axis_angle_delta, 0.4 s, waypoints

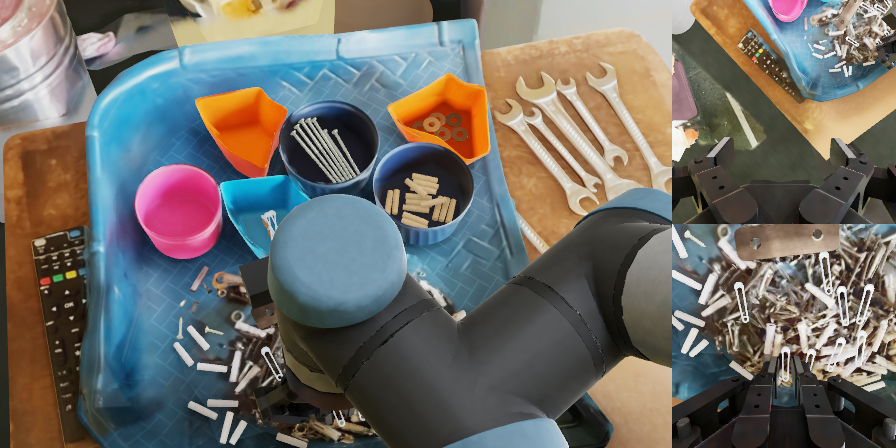R 280 20 40, 0 0 -100, 18 -98 0, 13. L 335 277 305, 0 0 -100, -66 -75 0, 85. Camera 84 58 742, 46 -9 -88, -19 -98 0

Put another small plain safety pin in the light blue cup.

right position: -0.1 0.0 0.0; rotation: -0.24 0.49 -0.84 0.1; gripper: 0.0
